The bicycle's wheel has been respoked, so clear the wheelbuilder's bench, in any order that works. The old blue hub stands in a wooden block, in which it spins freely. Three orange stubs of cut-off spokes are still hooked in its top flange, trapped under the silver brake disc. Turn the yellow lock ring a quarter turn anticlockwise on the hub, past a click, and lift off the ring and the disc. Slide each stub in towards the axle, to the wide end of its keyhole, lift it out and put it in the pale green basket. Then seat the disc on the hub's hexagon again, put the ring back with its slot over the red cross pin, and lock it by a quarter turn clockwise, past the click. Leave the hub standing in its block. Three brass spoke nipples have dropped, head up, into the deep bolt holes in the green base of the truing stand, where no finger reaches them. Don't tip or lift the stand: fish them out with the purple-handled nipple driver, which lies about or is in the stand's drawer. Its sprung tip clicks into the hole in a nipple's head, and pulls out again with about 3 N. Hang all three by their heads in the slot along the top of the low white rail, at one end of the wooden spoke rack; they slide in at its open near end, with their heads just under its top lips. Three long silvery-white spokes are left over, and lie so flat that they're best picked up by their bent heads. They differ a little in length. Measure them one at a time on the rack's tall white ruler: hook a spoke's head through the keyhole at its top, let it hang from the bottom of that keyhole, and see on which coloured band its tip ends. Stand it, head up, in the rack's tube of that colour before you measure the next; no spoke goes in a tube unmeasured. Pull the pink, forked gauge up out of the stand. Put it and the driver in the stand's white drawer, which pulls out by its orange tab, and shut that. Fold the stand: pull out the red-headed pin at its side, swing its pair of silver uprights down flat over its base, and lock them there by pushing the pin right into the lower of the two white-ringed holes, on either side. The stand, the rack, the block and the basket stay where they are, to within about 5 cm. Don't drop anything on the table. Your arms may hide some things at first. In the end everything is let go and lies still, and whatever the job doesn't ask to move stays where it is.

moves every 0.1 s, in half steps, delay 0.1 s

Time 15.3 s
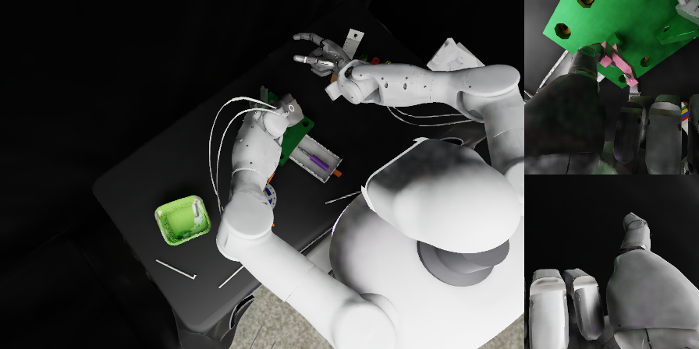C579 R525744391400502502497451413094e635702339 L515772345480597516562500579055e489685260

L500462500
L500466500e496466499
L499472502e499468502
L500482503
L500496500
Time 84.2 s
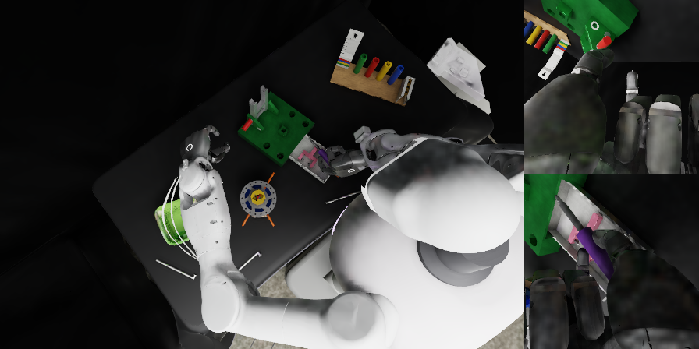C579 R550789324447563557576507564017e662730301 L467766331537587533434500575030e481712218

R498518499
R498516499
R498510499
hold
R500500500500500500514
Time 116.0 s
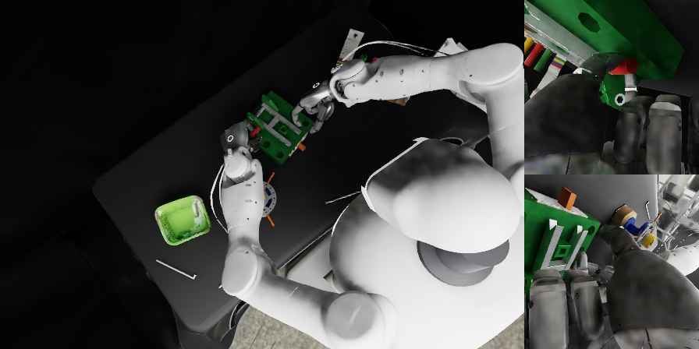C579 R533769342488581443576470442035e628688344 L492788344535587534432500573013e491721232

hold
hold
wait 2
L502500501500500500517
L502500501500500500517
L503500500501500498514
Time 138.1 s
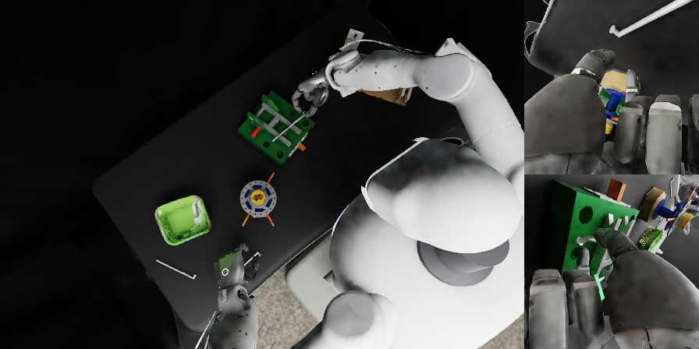C579 R533784360484577439563461433020e609689341 L488791244531591527434500575025e482682173

hold
R500496500
R499492502
R496486505
R496480505
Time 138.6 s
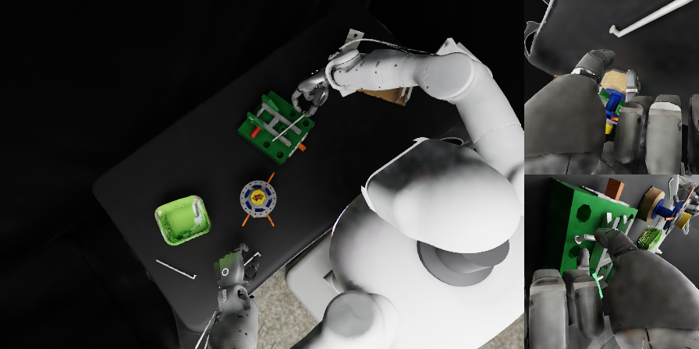C579 R533782360484577439564461434020e609688341 L488791244531591527434500575025e482682173

R497474508
R497472508
R495462506
R495452506
R498470506
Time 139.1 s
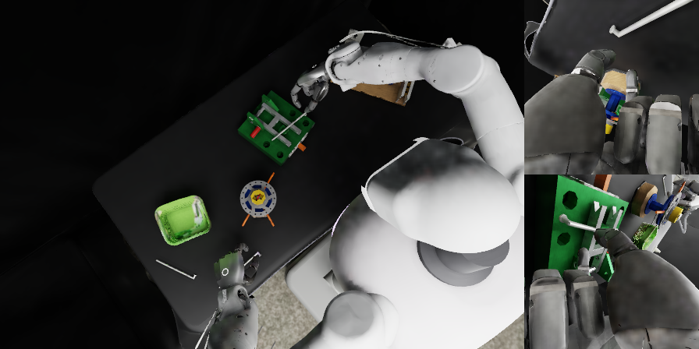C579 R531774361484577438564460434020e610683342 L488791244531591527434500575026e482682173

R500494503
hold
hold
hold
hold
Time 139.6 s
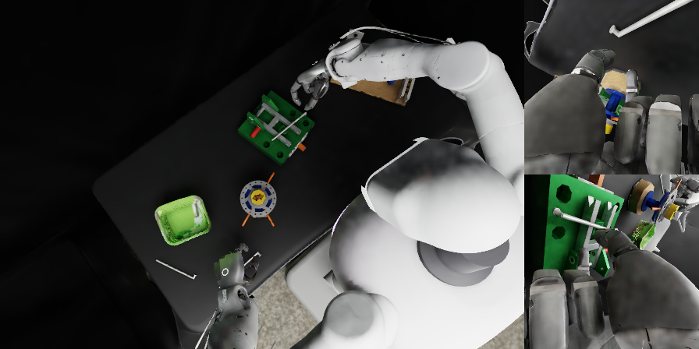C579 R531772361484577439564461434020e611680343 L488791244531591527434500575026e482682173

hold
hold
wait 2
R503506500506498499500e500498500
R505522494518494493500e502496501
R506536489533490490500e502494501
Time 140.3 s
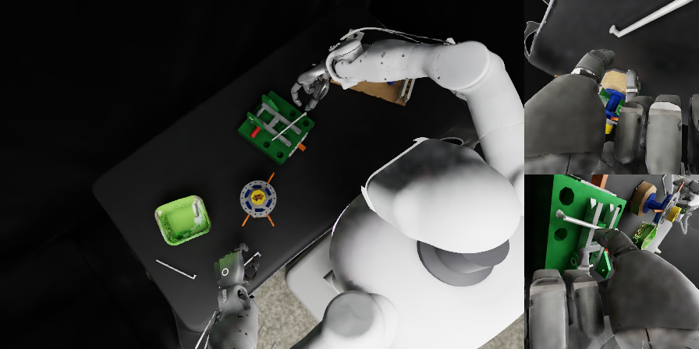C579 R532773361486580441564462433020e611680343 L488791244531591527434500575026e482682173

R500536487543486492500e502492501
R492526484548484499500e502490501
R482510481546486505500e502490501
R474496481540488510500e502492501
R473486480530490513500e500494500
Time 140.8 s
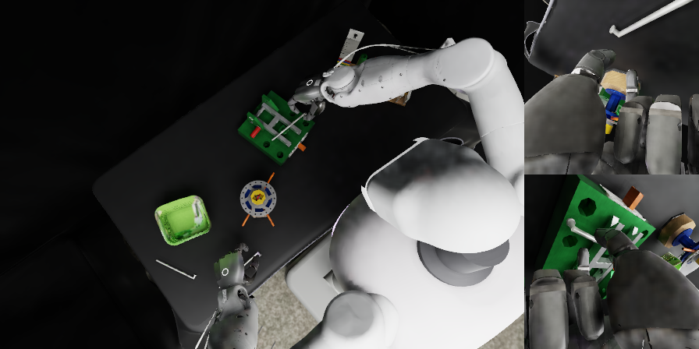C579 R529780356491598481572493431020e612678343 L488791244531591527434500575026e482682173

R482488484517494510500e500494500
R494494495506498505500e500498500
hold
hold
hold
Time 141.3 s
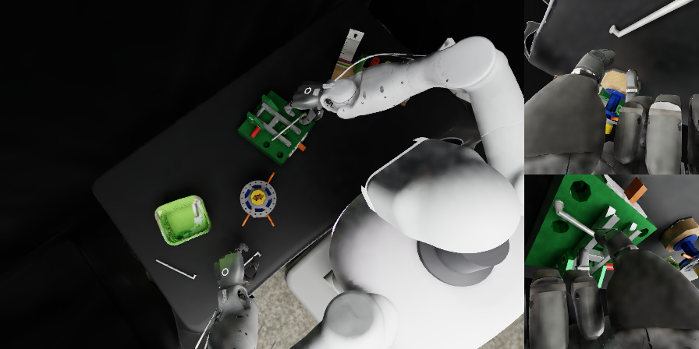C579 R527778354487598488574501433020e612678343 L488791244531591527434500575026e482682173

hold
R497502500
R497506500
R498514499500500500494
R498520499500500500494
R498522496
R496520495
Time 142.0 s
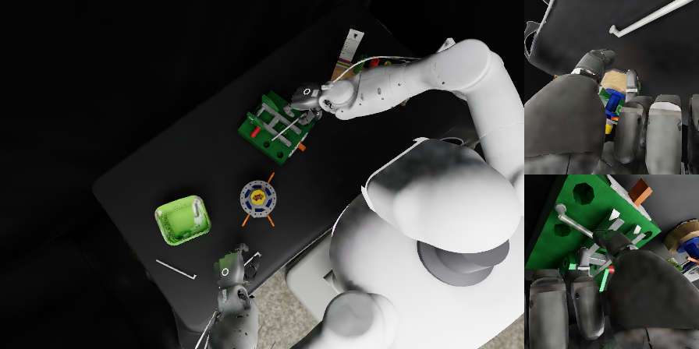C579 R526781354487598488574501433017e610680343 L488791244531591527434500575026e482682173

R498518496
R498518496
R498510496500500500495
R500502497500500500495
hold
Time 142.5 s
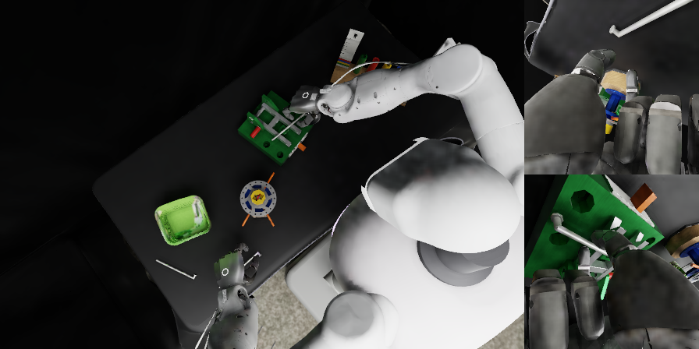C579 R526785353487598488574501433012e609683342 L488791244531591527434500575026e482682173

hold
hold
hold
R500500500500500500489
R500500500500500500489
hold
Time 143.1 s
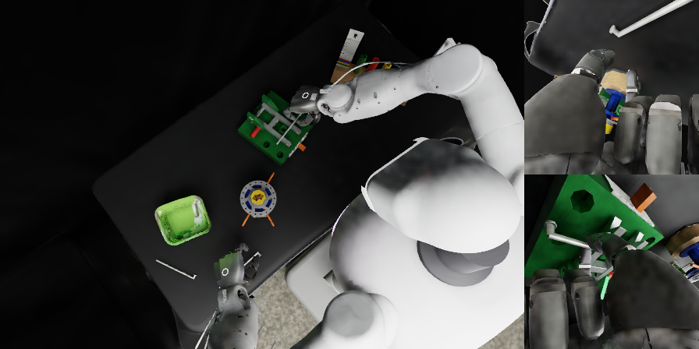C579 R526785353487598488574501433003e609682342 L488791244531591527434500575026e482682173

hold
hold
R500492500
R500486500
R502468501
R500452500
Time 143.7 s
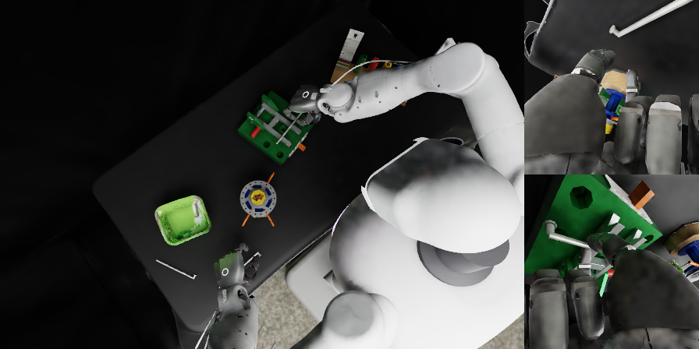C579 R526782353487598488574501433003e610681342 L488791244531591527434500575026e482682173

R499450504
R500454503
R500474500
R499494502
hold
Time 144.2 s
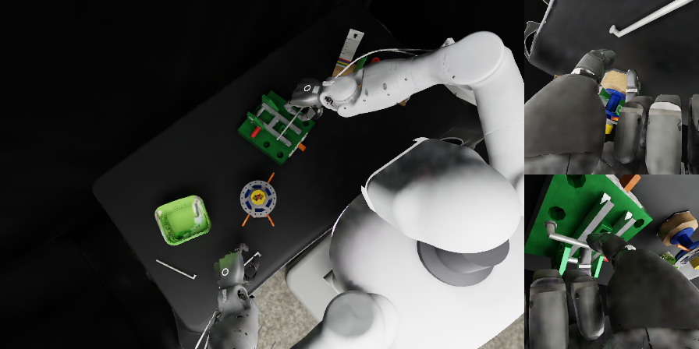C579 R526772353487599489574502433003e613674344 L488791244531591527434500575026e482682173

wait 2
Re500500500
R499502502494506498499e500504500
R497504508490514497499e498508499
R496506509488518496499e498512499
R494506511482524494499e498516499
R494508511478528493499e498520499
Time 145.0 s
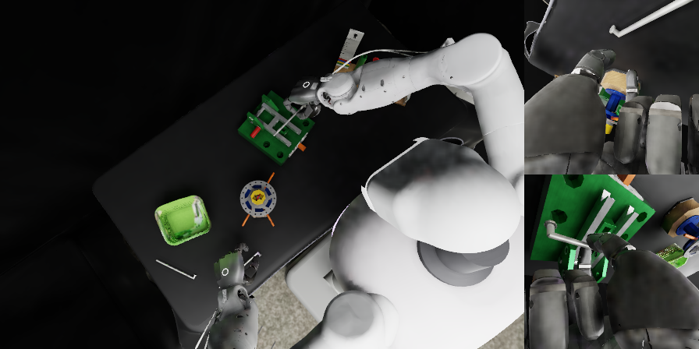C579 R525773355488597481566494425003e612676343 L488791244531591527434500575026e482682173

R495508506473530492499e498524499
R494508501466534492499e497526498
R492508497460536493499e498528496
R492504491456534495499e498532496
R491500486451534496499e499532494
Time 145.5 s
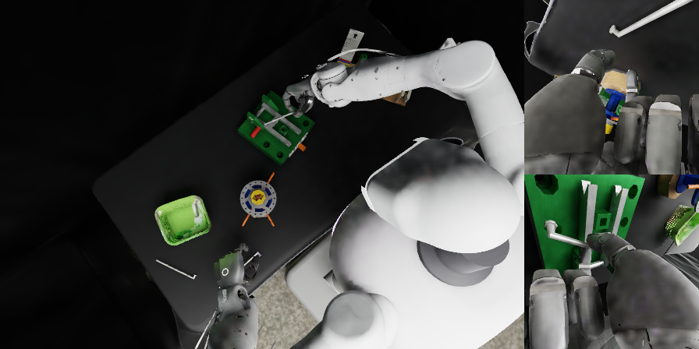C579 R523775356484588455538463415003e611683343 L488791244531591527434500575026e482682173

R487494480447534498499e499534494
R484486478442532501499e500536493
R483476480439530504499e502536491
R480466480438528509499e502536491
R481456486436526515499e503536490
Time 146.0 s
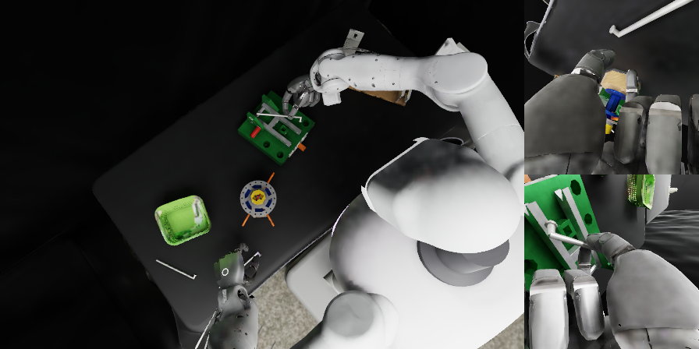C579 R518769350461547421515419444003e611693340 L488791244531591527434500575026e482682173

R484450495437524520499e504536488
R487444508442522524499e504536488
R493440520444520528499e502534487
R503438530449520532499e502534487
R510442537455520534499e507532488
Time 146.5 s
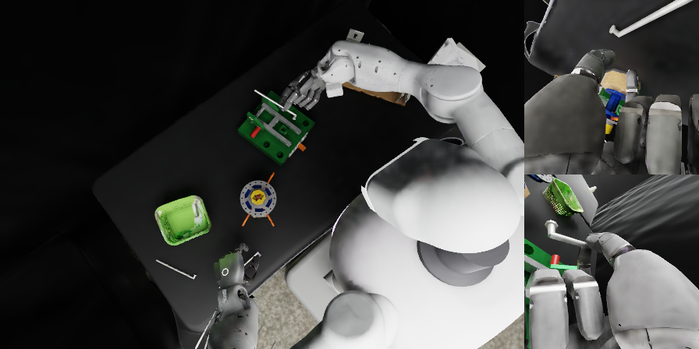C579 R515754353441493420529405487003e612702337 L488791244531591527434500575026e482682173

R520446547459520534499e504530485
R527452548465518534499e504526488
R536460549470518533499e504524488
R538466549477518530499e506522489
R539474544482518527499e506520489
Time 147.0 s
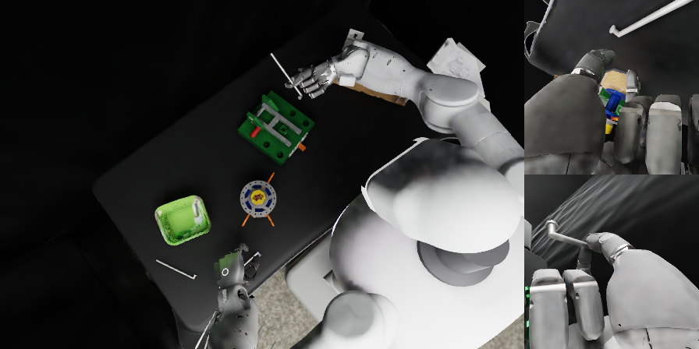C579 R522739367438445443561421510003e614709334 L488791244531591527434500575026e482682173

R537480538485516524499e504516491
R532486531488512519499e500512493
R524490521493508512499e499508494
R513496510497504508499e504504498
R506500505e501502498
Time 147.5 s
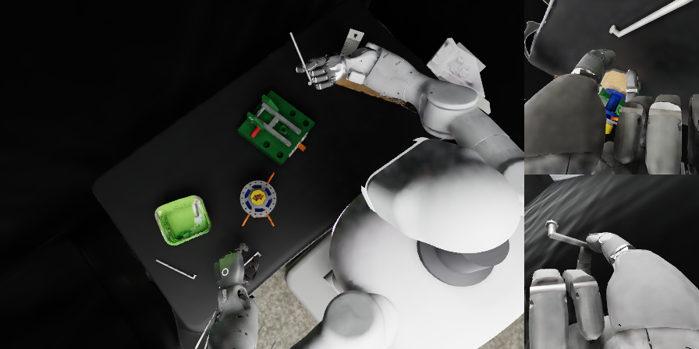C579 R529735374443431455573432510003e615713332 L488791244531591527434500575026e482682173

hold
hold
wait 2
R497496500496502502499e507502500
R494484505486510512499e511510496
R494470515472520527499e513520490
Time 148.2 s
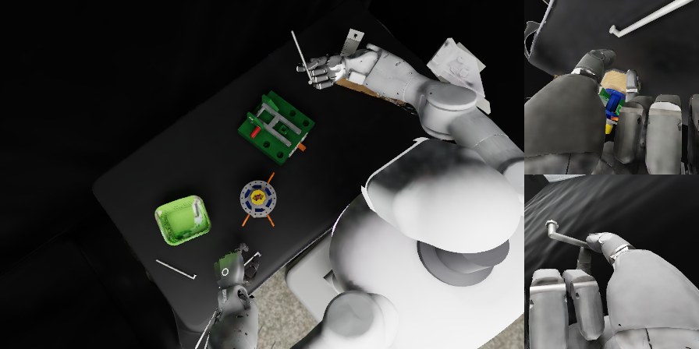C579 R529734374444428458576436511003e615714331 L488791244531591527434500575026e482682173

R500462527458528539499e513528482
R509462542444536545499e518536476
R528474556431542548499e526542469
R550496567421546548499e529544464
R566524572412546547499e533544460
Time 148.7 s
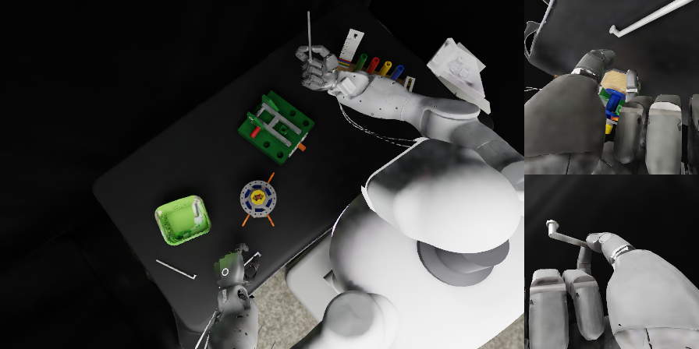C579 R533725386476404518597476504003e621722325 L488791244531591527434500575026e482682173

R578554566408544543499e535542456
R583582550407540538499e538540453
R580598527405532534499e540536453
R569604502409524532499e540532453
R556600482417516528499e538526453
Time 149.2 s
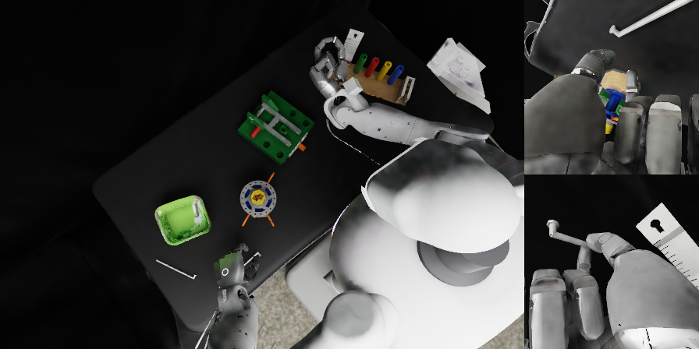C579 R553742399527456586596504472003e630733314 L488791244531591527434500575026e482682173

R541586466426508522499e535522456
R528566459437504518499e532516461
R520548460452500514499e526512469
R511532466467498510499e520508477
R506516479481498506499e512504487
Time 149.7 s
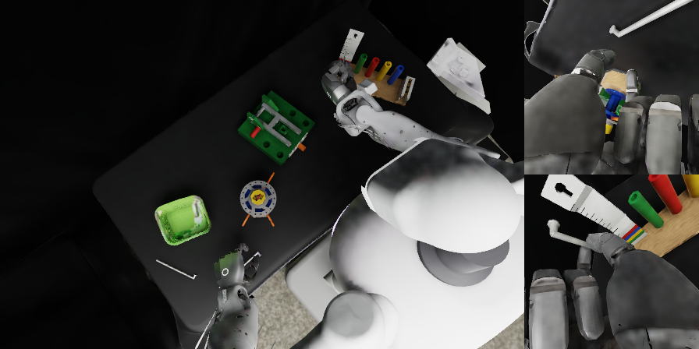C579 R562760390535516592593503464003e639738304 L488791244531591527434500575026e482682173

R503504492493498502499e504502495
hold
hold
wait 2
R511500536501500498499e496498509
R534498598505498496499e490490523
